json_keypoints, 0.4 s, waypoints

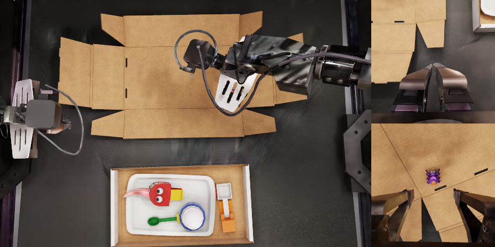R 149 -106 68, 2 -1 -100, 92 -39 2, 52. L 64 270 85, 0 -43 -90, -100 0 0, 0. Camera -10 5 717, 12 0 -99, 0 -100 0
{"right": {"points": [147.2, -104.7, 188.3, 116.2, -91.8, 67.6, 182.5, -120.2, 69.1]}, "left": {"points": [63.9, 320.9, 193.1, 54.3, 269.6, 84.6, 74.3, 269.7, 84.7]}}

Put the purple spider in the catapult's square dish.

{"right": {"points": [152.5, -104.2, 170.2, 118.4, -92.6, 50.1, 187.7, -114.9, 50.3]}, "left": {"points": [63.8, 320.9, 193.4, 54.3, 269.5, 84.9, 74.3, 269.6, 84.9]}}
